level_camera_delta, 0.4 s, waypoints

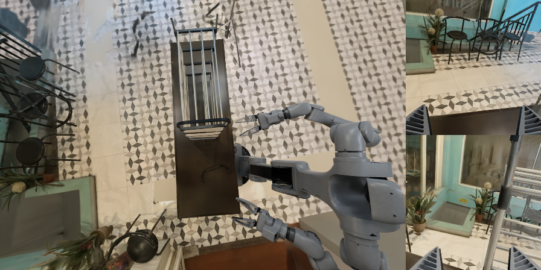R 219 842 154, -92 30 -26, -31 -15 94, 73. L 180 823 -291, -84 48 26, 20 -17 97, 99. Camera 1399, 0 99 14, 100 0 0

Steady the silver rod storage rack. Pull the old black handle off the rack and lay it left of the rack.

R482445532480471513476 L460428612551509485484
